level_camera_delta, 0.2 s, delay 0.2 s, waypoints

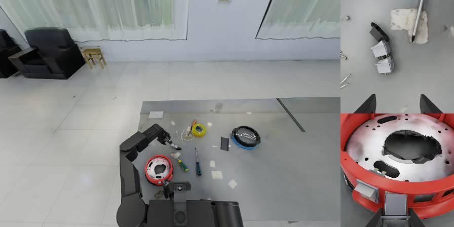R -64 1093 337, -46 53 71, 83 -1 55, 24. L -49 1029 649, 37 93 1, -66 27 -70, 43. Camera 1158, -2 72 69, 100 2 0

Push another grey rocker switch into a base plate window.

R502506501500500500476 L500499500500500500501
